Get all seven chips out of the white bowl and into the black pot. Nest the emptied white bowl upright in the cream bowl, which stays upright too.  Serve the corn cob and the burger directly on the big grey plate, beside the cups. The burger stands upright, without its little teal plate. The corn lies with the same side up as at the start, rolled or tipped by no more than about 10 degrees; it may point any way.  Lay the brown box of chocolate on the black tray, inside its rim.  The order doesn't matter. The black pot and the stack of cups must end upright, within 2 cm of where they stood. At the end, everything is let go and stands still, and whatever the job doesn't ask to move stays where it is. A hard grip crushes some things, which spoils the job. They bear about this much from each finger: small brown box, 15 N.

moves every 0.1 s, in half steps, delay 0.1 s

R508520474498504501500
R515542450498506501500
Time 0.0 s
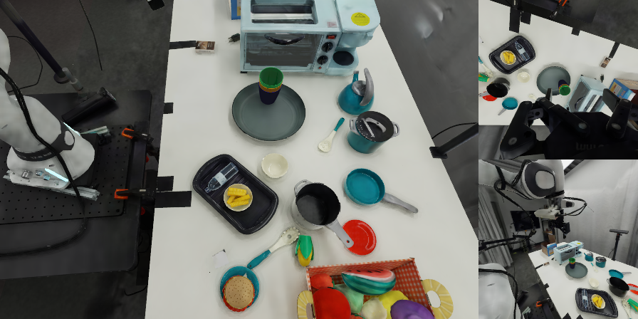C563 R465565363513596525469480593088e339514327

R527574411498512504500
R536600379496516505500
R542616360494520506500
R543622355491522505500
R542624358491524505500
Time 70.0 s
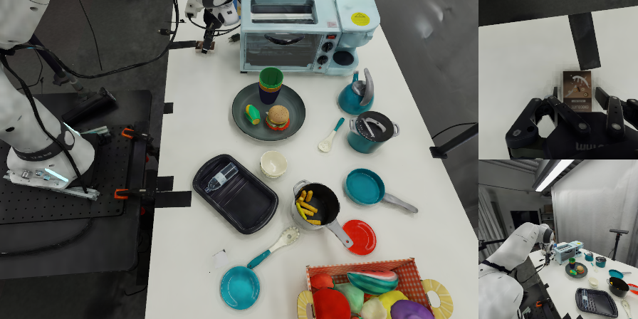C563 R465684473465594504508499600068e437555385

R498496501
R497496499
R497498499496498498478
R498498497497498499478
R500496496497498499481
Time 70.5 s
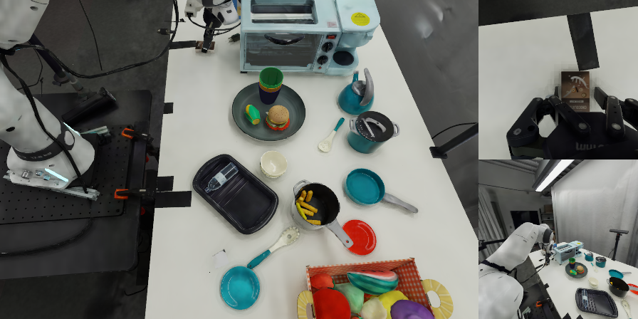C563 R465684474466594503507499600060e437555386

R501496495497500499492
R501496495
R499496494
R497494495
R497494495
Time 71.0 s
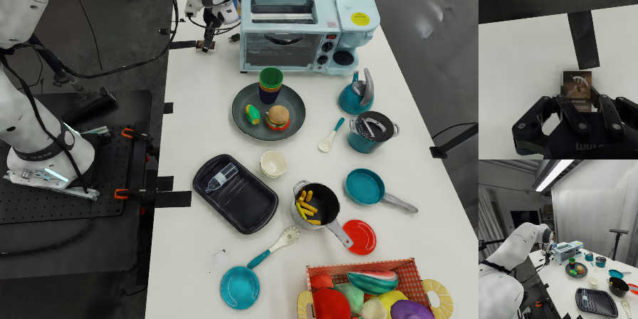C563 R466684473466594503507500600046e436555386

R495494496
R498494497
R498496497
R497480499
R497462499
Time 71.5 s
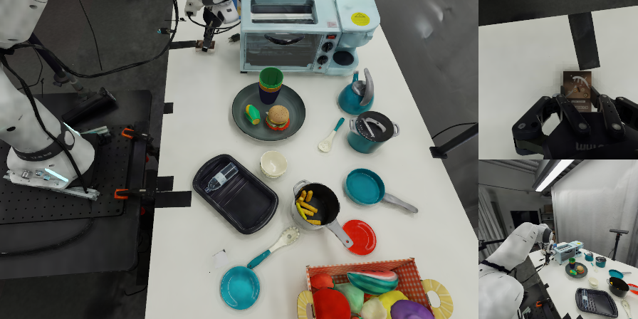C563 R466683473466594502507500600046e436554386

R497438499
R496418498
R494420497
R488430495
R485458495
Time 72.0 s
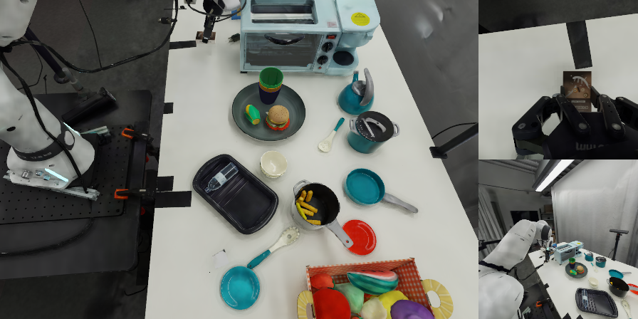C563 R467672474468595501507501600046e434549385

R484482496503502505500
R484498496503502505500
R485504497504502507500
R487504498504502507500
R488502500506502506500
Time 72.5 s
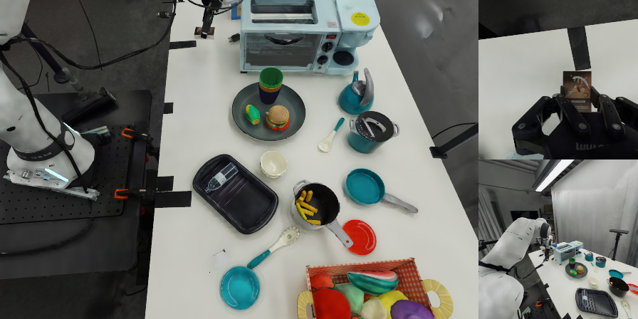C563 R467668473468595500506502600046e433546384

R491502501505502504500
R495500503
R500500504
R501500506
R503500505
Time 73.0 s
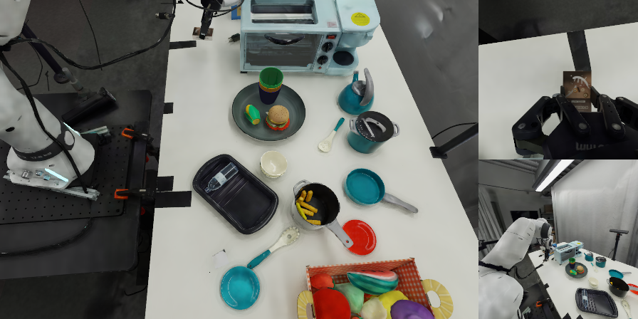C563 R465668472465594501508501600046e434546383

hold
hold
hold
hold
R506492471
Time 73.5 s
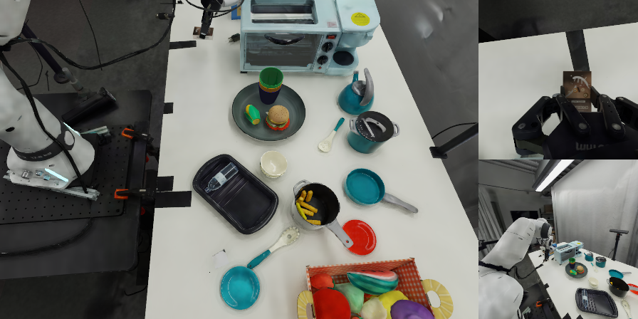C563 R465668473466594502507500600046e434545382

R513486442500504500500
R524478398500508500500
R530470365500512500500
R534464335499514498500
R533462321499516498500
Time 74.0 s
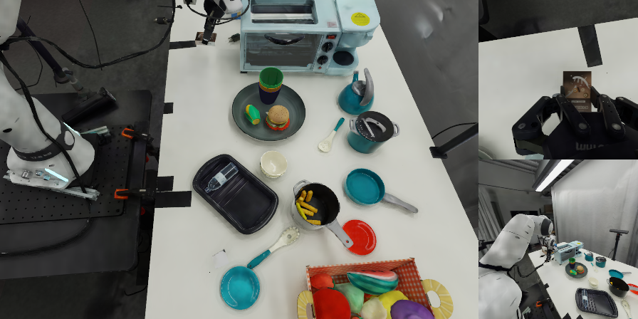C563 R470667460465594504511500599046e434539376

R529462315499516498500
R525464317499518498500
R526468318499518498500
R527470323498520497500
R530474325498520497500
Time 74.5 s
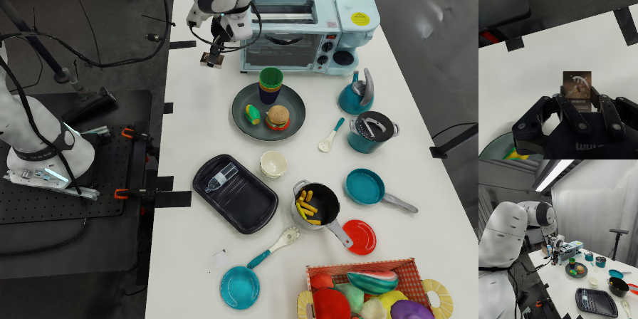C563 R477662426465593508523500597046e430525359

R532476329501520497500
R534478332501520497500
R537480333501520497500
R539486336501520497500
R540488338501520497500
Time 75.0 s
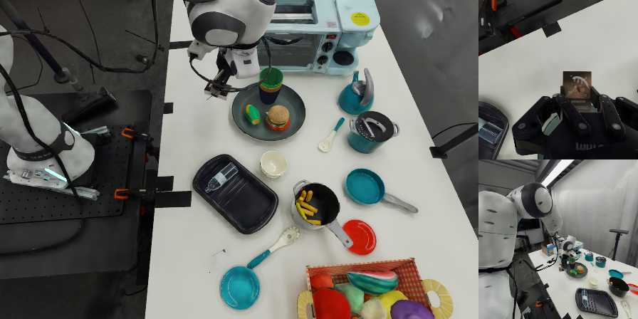C563 R484659391467594512537501593046e424518347

R543494339501520497500
R544498340501520497500
R547502341501520497500
R549506342501518497500
R552514343502518499500
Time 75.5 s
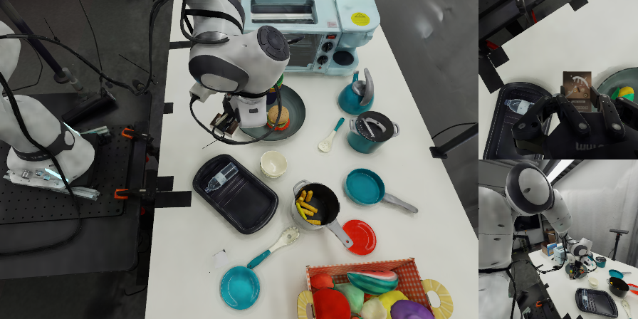C563 R490660357470594517551501586046e423516338

R555522343502516499500
R560538345503516501500
R568552345501514502500
R566574362502512503500
R564588380502510503500
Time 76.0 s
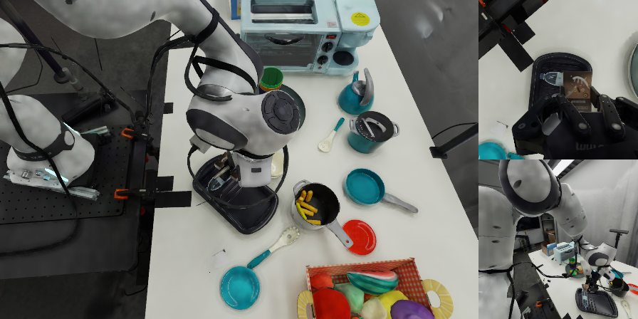C563 R494663326474595520561500579046e426519329

R556596421502506503500
R549600458
R545582486
R539564500
R537544504
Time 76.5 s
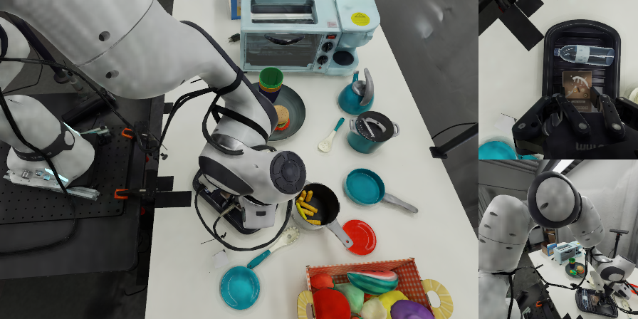C563 R498677312474594522565500576046e435528322

R537534504
R535528505
R533526504
R531524505
R531522505
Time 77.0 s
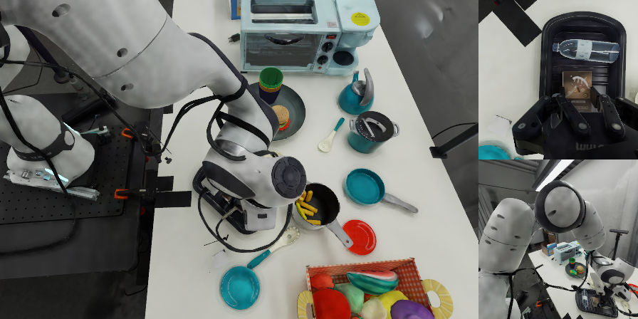C563 R498680312474594522565500576046e438531321

R531518505
R531516505
R531516505500496500516
R529516506500496500515
R526516506500498500512
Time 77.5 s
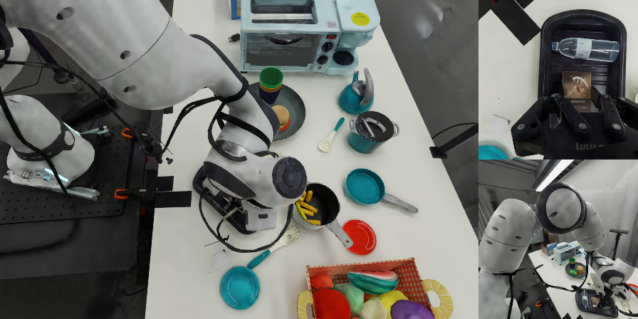C563 R499681312474594522565500576054e439532321

R520512502
R513506499
R505498497
R499494498
R495492499
